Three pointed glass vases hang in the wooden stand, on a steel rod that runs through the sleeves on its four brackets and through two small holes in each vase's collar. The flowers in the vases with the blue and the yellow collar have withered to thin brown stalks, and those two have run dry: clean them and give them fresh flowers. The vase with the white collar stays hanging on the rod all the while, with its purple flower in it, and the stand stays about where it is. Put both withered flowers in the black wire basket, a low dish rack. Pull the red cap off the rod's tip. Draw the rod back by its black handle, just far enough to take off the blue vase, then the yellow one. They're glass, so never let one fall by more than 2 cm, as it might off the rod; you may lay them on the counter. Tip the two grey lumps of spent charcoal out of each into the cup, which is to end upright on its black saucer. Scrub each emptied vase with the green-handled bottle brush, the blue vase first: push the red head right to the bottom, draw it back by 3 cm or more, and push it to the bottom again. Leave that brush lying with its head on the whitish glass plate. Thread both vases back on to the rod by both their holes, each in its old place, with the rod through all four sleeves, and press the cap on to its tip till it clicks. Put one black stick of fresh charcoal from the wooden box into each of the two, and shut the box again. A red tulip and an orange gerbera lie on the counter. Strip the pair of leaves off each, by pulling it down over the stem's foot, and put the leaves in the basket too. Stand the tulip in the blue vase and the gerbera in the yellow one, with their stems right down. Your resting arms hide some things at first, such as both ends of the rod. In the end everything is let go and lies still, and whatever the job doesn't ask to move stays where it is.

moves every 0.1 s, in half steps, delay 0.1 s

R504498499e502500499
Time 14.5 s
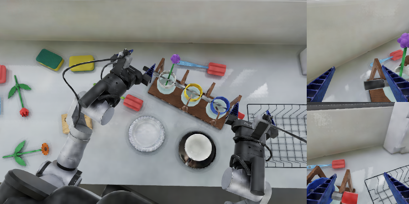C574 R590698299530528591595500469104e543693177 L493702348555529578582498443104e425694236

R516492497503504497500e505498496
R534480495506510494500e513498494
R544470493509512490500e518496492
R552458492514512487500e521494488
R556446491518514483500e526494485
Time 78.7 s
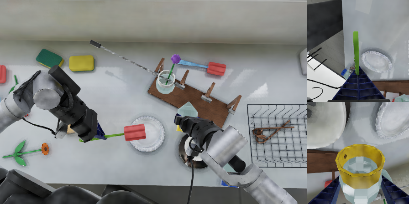C574 R535720293476584548406467511076e587653202 L459711270540582459487550586000e378656258

R562456470537546553490
R559472469533550552490 L530500496
R562478470532552550490 L559500492
R560484471532554550490 L597496487
R560486473532556550490 L620498486
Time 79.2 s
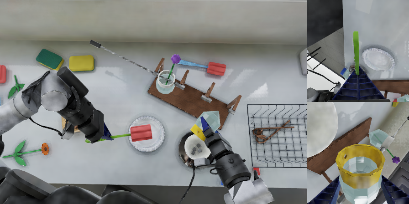C574 R552710286474548584443422527076e584663163 L467712269539582459485550585000e383659262

R567492473530558549490 L630496485
R569492472530560549490 L630496485
R558492478525548540490 L628496483
R547494482519536530490 L622498485
R526492491511520513490 L595500488
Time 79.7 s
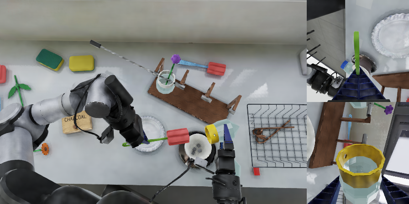C574 R566708280504520598492402520076e551683146 L500711265540582459486550586000e407669275

R509498497504506505490 L571498492
R504494501 L535500496
R503494501 L508500499
R503492501
R503492501
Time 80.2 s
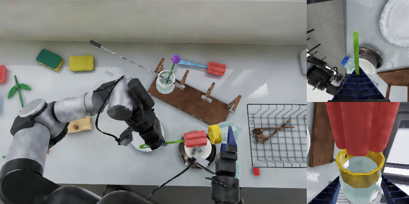C574 R568709279509518598497402518076e546685145 L512711264540582459487550586000e420671278

R503492501
R503492501
R503492501
R501494502
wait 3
L518500504501496497500
L537500510502494495500
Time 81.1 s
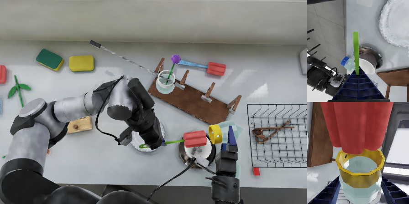C574 R568708279509517598497402517076e546685145 L513711264540582459486549586000e421671279

L548500509
L549500508
L560500509
L570500512
L579500513
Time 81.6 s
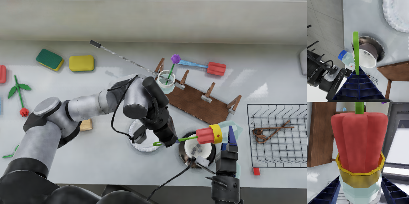C574 R568708280509517598497402517076e546685145 L526712267542582461485549586000e432670280

L581500514
L563500512
L548500509
L527502505
L513500502
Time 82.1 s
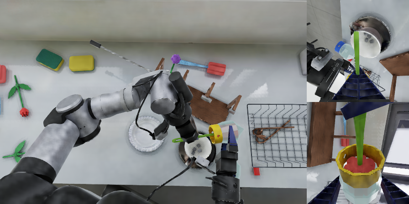C574 R569708280509517598497402517076e546685145 L542712269542582460485549586000e447667280

L507498502
L506498500
L475498496
L446498491
L435500489
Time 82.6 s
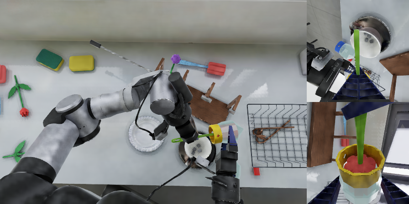C574 R568708280509517598497402517076e546685145 L539712269542582461485549586000e446667280

L440498485
L499498496
L555500506
L567498509
L552500510
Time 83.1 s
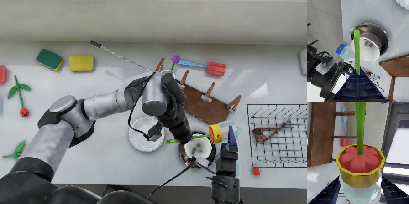C574 R568708280509517598497402517076e546685145 L538712269542582461486549586000e443669280

L532500506
L516500503
L507500502
L504498501
L477498495
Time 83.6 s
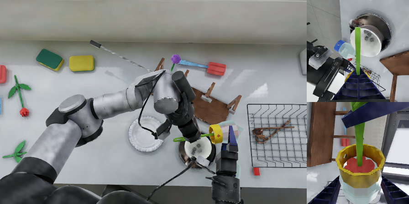C574 R568708280509517598497402517076e546685145 L543712270542582461485549586000e448667280

L450498490
L421500485
L406498480
L400498480
L400498480e409522476
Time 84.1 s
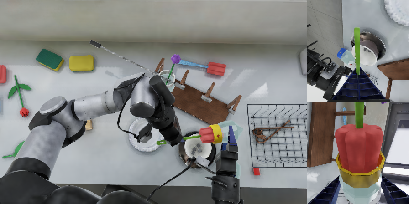C574 R568708280509517598497402517076e546685145 L526712267542582461485549586000e433671279

L420498483e428518474
L440498487
L470498493
L490500497
hold
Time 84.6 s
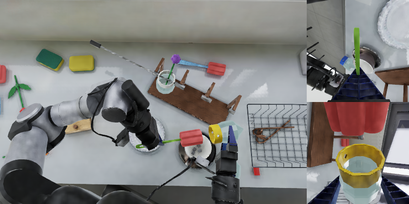C574 R568708280509517598497402517076e546685145 L510712264542582461485549586000e417673276

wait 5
L484514520511516496500
L465528540523532492500
L446544563530544490500
L437554575537554485500
R495504504495498517490 L433558580540554486500
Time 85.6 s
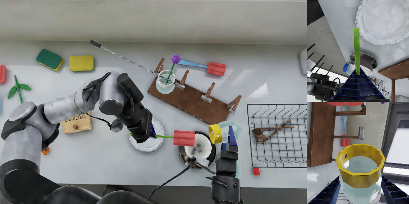C574 R568708280509517598497402517076e547684146 L502718274539586465516531594000e413670276

R489508506491494535490 L432558579540556486500
R484506510488488551490 L432558579540556486500
R479508512484486563490 L430560579540554488500
R477508512484484565490e601456524 L439558568534548488500
R477510512484484565490 L446556559528542490500
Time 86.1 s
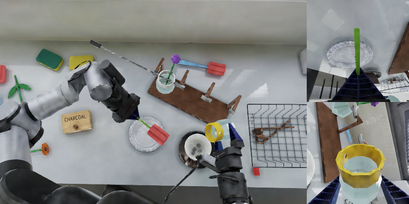C574 R564710282490527596539412528076e562678149 L486732294537591479566490574000e404666275

R479516514482488565490 L466552535518524496500
R461512522487486549490 L479550518508510499500
R490516508488492534490 L493530505
R490520508485496548490 L494530502
R482524515482500559490e532452586 L500540500
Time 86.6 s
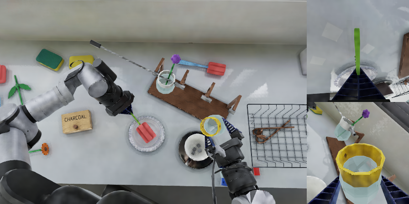C574 R557711286468526591573445541076e590657165 L479743301537591484577479560000e402667274

R477516514488498544490e515478561 L499530498e509518489
R458522531490514544490e482542527 L497510499498498501534e504510492
R434530553486530551490 L499500503500498500534
R433510544495526540490 L496500501500500500523
R465498533500524519490 L496500501500500500505
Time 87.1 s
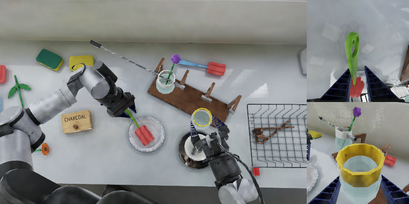C574 R545717294469521593593486535076e587663176 L479747301537591484577479560031e404670273

R479516520494520506490e495506542
R445532538487534511490e478520588
R444528558491534510490
R445518561494522513490
R506516555497514503490
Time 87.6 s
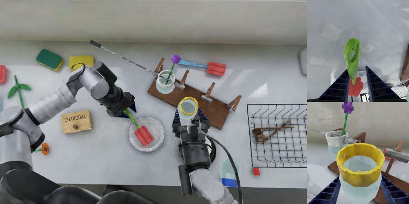C574 R535721305492524597600499509076e578674188 L479747301538591484577479560034e404670272

R521510548
R522506528
R508500510
hold
hold
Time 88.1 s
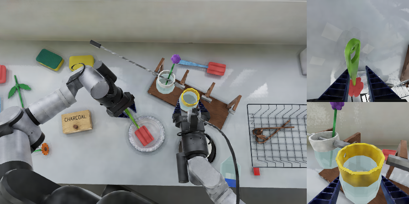C574 R537723313495525597600499505076e574675195 L479747301537591484577479560034e403669273

hold
L490474501
L480448503
L471428531508494499500
L463420553516490497500
L447430578521484495496
L434448591525480491500
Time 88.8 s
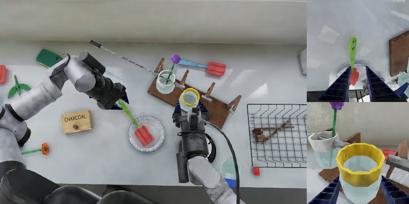C574 R537723313495525597600499505076e574675195 L471732310539592493573474563033e395662272

L426456593525478493490
L426458593525476493492
L426456593527478493489e465488472
L423456595525478493492e474492473
L425456596525476491489
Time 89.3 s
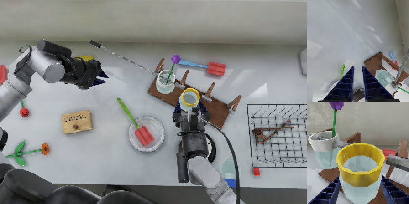C574 R537723313495525597600499505076e574675195 L454721332544588520558455568020e383655267

L423456596525476493493
L423456595525476493489
L423454596525476493492
R506498513 L449480596523480494500
R512498523 L474506596520482495500
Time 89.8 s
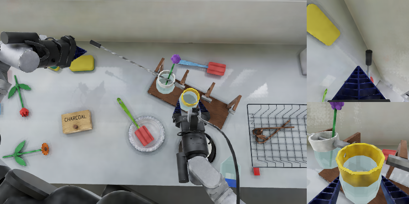C574 R537723313495525597600499505076e574675195 L435709358542576549540436566000e380654263

R516498528 L508528565509490497500
R515500524 L530536536
R509500514 L524524515
R504500505 L508506506
hold
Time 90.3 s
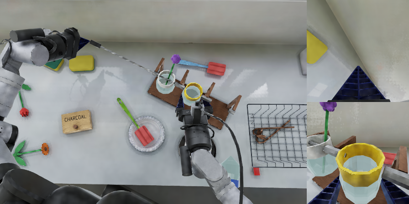C574 R540723319495525597600499505076e574674199 L435714373540571559533429563000e388659269

hold
hold
R499500498500502500490 L518500492
R499502496 L534500482
R497502497 L546502474
R499502496 L550504472
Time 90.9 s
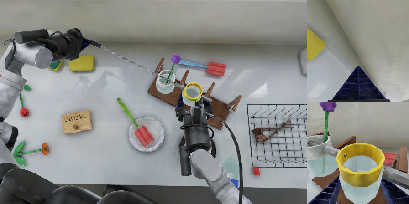C574 R540723319496525597600499504076e573674199 L438713371539570559533429563000e388660268

L553504471
L552502472
L552502472
L553502471
L553502469
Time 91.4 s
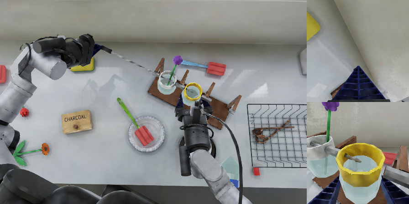C574 R540723319496525597600499504076e573674198 L450713365539570560533429562000e388662267

L553502471
L548502473
L545500476
L529500486
L514500493
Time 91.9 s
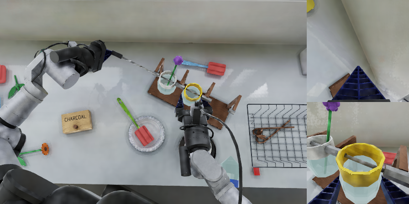C574 R540723318496525597600499504076e573674198 L460713359539570559533429562000e391665266

L505500496
L505500496
L503500497
L503500497
L503500497
L503500497
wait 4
R500500500500502500523
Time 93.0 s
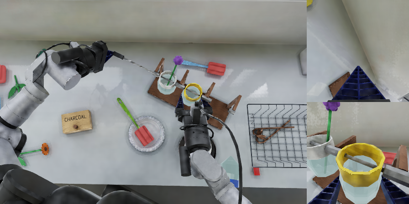C574 R540723318496525597600499504076e573674198 L462713359539570559533429562000e391666266

R500500500500502500523
R498500501501500502518
hold
R502496468
R504488437
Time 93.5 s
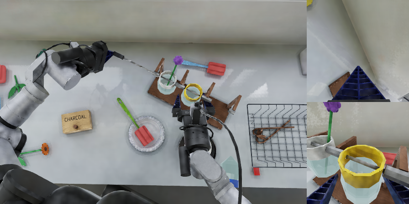C574 R539722317496524597600499504097e575673197 L462713359540570559533429562000e391666266

R514484406497486486500
R519480390497472473500
R532488402496460459500
R531496419495448449500
R543496428497446444500
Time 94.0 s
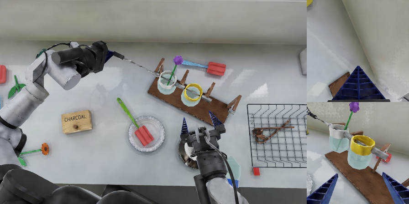C574 R544718294479529594593476528097e588662180 L462713359540570559533429562000e391666266

R545496429497446444500
R547498429496448444500
R550496430496448444500
R552494431496450446500
R552490431498446446500
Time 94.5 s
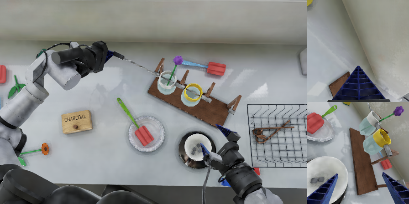C574 R554717275455550574543439567097e594648164 L462713359540570559533429562000e391666266

R549494434497448444500
R545498436498448446500
R542500437498446446500
R543502441497448444500
R538506445496446444500
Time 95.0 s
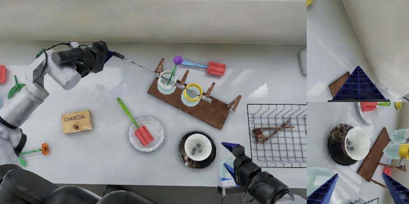C574 R566717257457576549470437572097e596635159 L462713359540570559533429562000e391666266

R532512446496446446500
R530520453498446446500
R525526455496446444500
R519534462496446446500
R517540469496446446500
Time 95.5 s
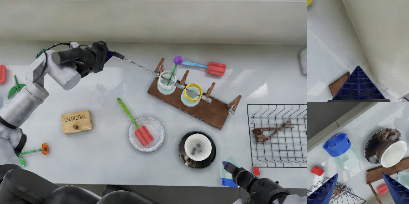C574 R576723244483594530414471541097e597627160 L462713359540570559533429562000e391666266

R509534476496458459500e499536503
R502526482498468469500
R502514489499484484500
R494506494
hold
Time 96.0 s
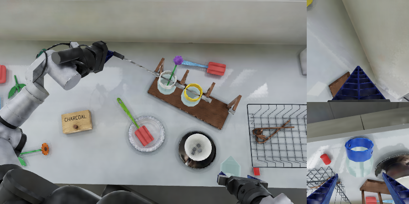C574 R578729239504596527401500513097e597633161 L462713359540570559533429562000e391666266

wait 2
R499522504
R501542510
R505554513
R505558515
R503550514
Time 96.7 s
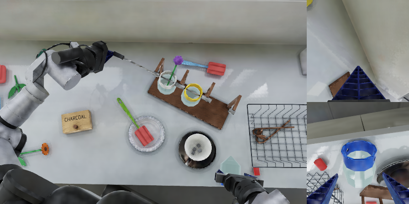C574 R578738241504596526401500513097e596640162 L462713359540570559533429562000e391666266

R504540511
R505522507498500501460
R503506503498500501460
R503500503500500500460
R501500502500500500460
